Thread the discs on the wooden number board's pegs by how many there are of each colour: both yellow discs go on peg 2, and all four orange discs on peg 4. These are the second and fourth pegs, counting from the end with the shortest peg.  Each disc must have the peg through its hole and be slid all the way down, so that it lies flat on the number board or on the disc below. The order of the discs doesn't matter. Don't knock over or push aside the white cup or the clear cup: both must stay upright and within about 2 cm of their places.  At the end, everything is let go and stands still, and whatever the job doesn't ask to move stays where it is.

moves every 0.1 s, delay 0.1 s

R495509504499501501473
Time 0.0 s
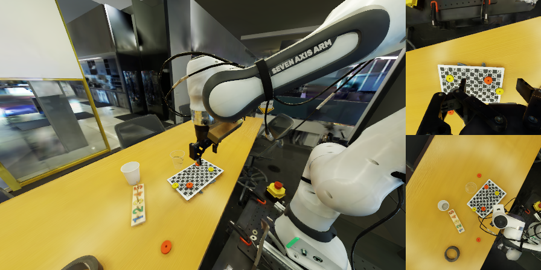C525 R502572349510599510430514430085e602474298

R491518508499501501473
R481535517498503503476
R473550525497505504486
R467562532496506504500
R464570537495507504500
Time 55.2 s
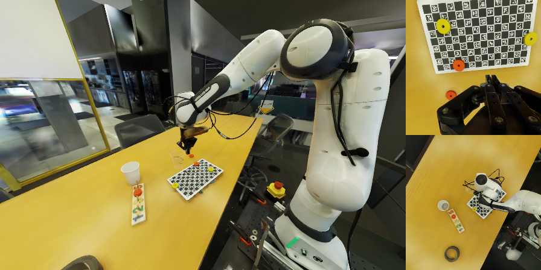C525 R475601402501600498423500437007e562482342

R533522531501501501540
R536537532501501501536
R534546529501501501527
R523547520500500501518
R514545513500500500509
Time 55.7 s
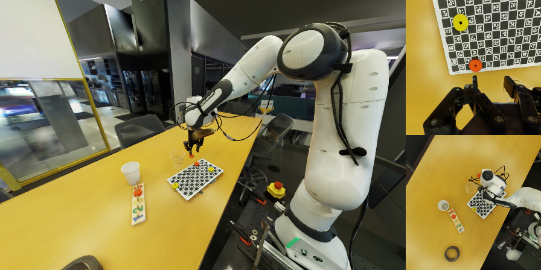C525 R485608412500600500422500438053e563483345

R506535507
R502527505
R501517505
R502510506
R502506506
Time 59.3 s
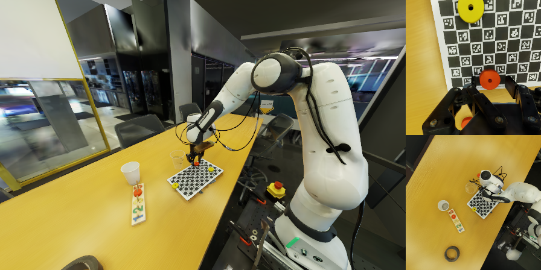C525 R487632415505600497424502435052e555493357

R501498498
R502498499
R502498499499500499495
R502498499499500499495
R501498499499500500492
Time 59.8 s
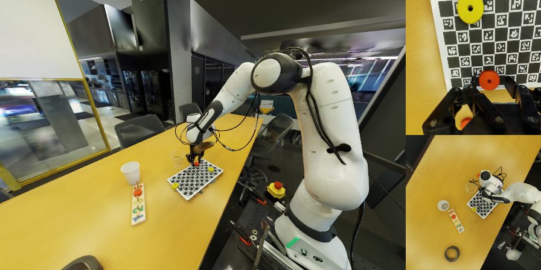C525 R487632415506600497424502435049e555493356

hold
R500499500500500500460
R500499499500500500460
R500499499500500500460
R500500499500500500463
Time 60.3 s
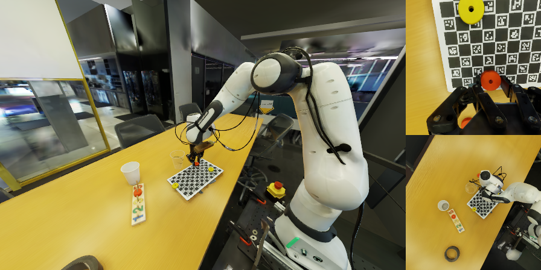C525 R487632415506600497425502434037e555493356

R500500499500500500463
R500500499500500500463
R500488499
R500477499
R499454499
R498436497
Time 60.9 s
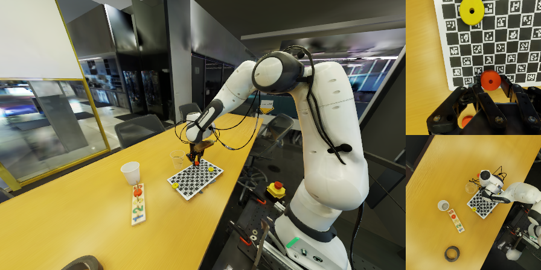C525 R488629415507600497425503434037e556492355

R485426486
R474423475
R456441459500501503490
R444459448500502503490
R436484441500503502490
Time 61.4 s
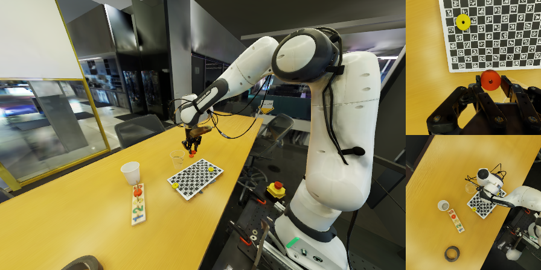C525 R482605411506600498425503433037e561484346

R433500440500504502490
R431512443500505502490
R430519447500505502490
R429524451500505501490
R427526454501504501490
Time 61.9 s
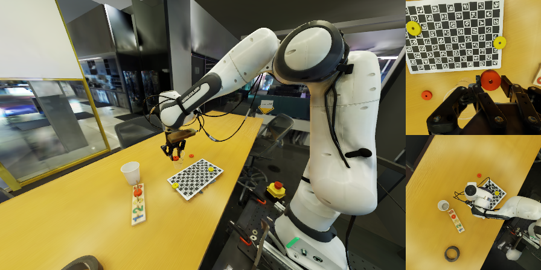C525 R457600385503600498424501435037e554485340

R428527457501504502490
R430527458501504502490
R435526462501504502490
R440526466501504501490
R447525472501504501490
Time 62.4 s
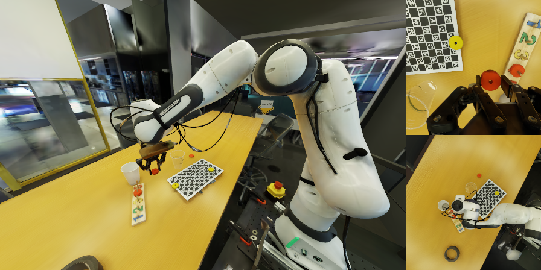C525 R435607365501600499423500436037e541494339

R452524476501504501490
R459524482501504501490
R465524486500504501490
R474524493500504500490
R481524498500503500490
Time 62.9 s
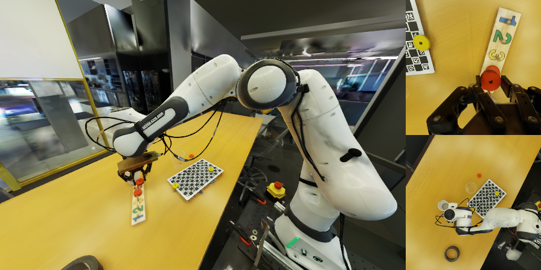C525 R421613355500600500423500437037e532502337

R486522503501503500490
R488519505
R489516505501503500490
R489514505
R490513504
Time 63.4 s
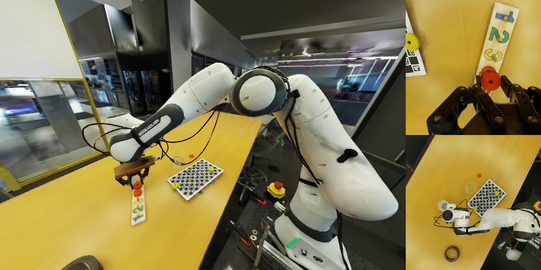C525 R418617354501600499422500437037e528506338

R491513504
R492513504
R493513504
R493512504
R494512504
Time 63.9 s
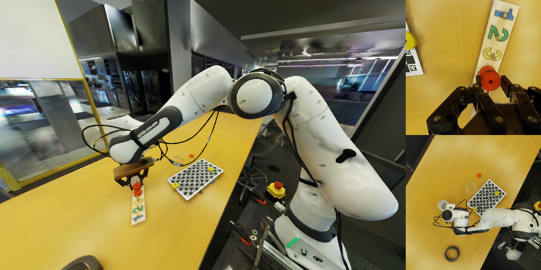C525 R417619354500600499422500437037e527508338

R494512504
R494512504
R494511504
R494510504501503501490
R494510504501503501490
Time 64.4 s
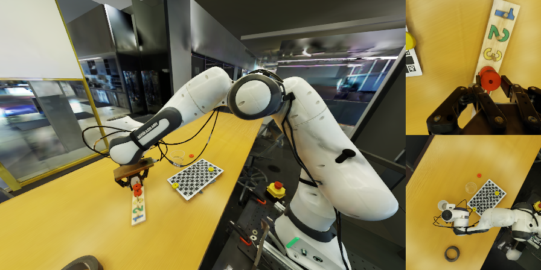C525 R417620354501600499422500437037e527509338

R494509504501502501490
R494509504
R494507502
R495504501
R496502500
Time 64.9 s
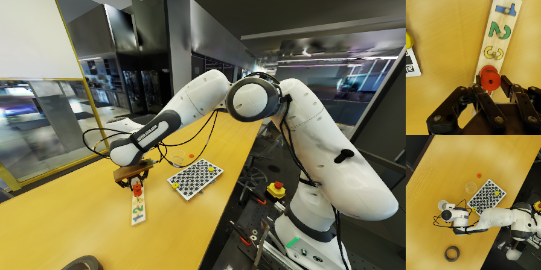C525 R416622355501600500421501439037e526510339

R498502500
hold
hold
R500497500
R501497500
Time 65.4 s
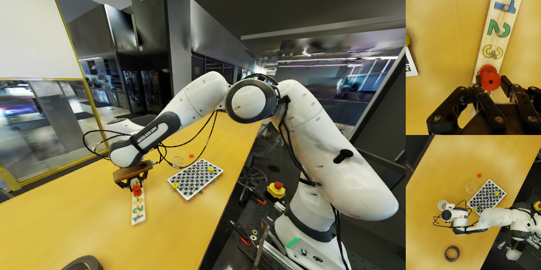C525 R415623355500600500421500439037e526511339

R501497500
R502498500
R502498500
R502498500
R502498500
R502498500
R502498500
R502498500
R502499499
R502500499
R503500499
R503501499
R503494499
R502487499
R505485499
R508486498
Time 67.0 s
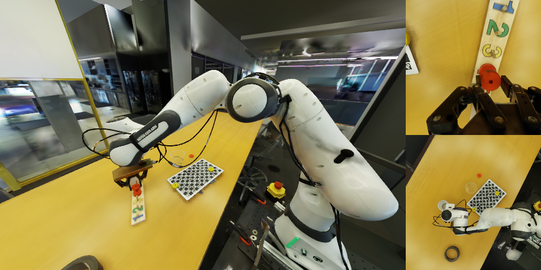C525 R415621355499600500421499439037e526510338

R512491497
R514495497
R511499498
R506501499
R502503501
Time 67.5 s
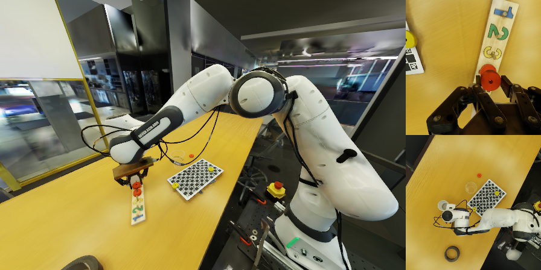C525 R417618355499600501422500438037e528507338

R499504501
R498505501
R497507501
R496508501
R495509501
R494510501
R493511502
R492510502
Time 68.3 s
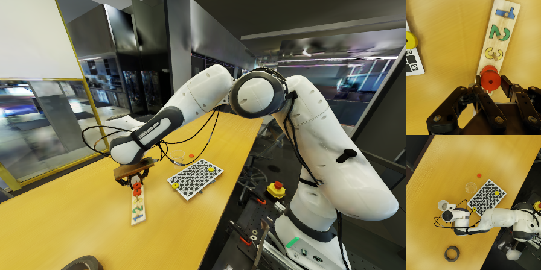C525 R418619355500600501421500438037e528507338

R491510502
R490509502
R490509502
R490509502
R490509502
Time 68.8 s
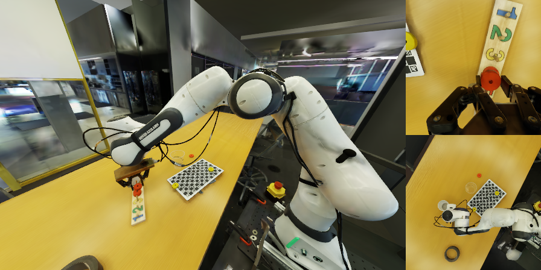C525 R418620355501600501421501438037e527508338

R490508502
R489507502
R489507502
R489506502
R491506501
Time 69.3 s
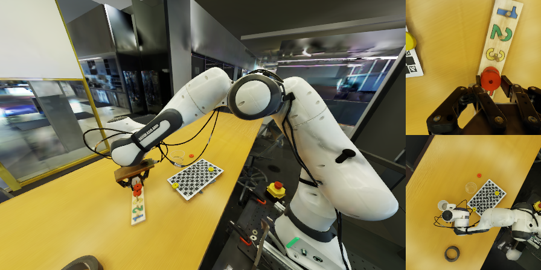C525 R417621355501600500421501438037e527509338

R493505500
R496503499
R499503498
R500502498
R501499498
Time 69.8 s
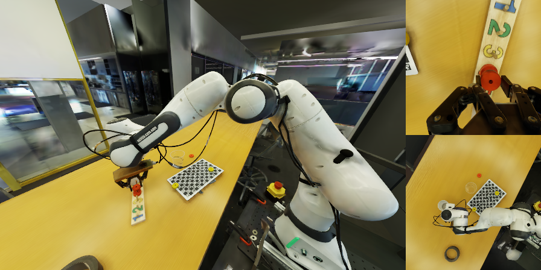C525 R415623356500600500421500439037e525511339

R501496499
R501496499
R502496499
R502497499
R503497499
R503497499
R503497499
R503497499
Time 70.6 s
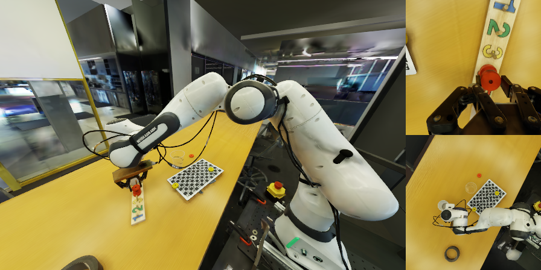C525 R415623356500600500421500438037e525512339

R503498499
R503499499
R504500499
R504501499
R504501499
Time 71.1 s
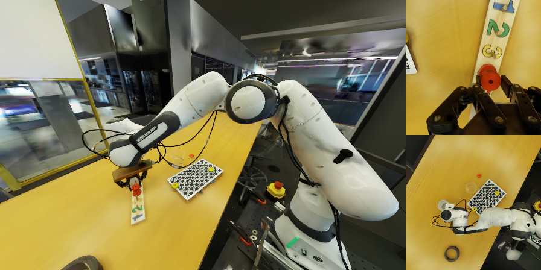C525 R415622356499600500421499438037e525511339

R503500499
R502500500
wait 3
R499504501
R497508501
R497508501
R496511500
